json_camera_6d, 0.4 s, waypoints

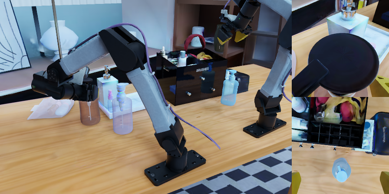R 383 -260 1073, -24 62 74, 85 -23 47, 93. L -236 -24 935, 26 -3 97, 96 11 -25, 63. Camera 503, 0 -91 -41
{"right": {"position": [0.383, -0.260, 1.073], "rotation": [-0.467, -0.747, 0.474, 0.850, -0.232, 0.472], "gripper": 0.093}, "left": {"position": [-0.236, -0.024, 0.935], "rotation": [0.099, -0.993, -0.056, 0.961, 0.110, -0.254], "gripper": 0.063}}

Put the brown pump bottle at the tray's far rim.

{"right": {"position": [0.383, -0.260, 1.073], "rotation": [-0.467, -0.747, 0.474, 0.851, -0.232, 0.472], "gripper": 0.093}, "left": {"position": [-0.236, -0.024, 0.935], "rotation": [0.099, -0.993, -0.056, 0.960, 0.111, -0.256], "gripper": 0.000}}
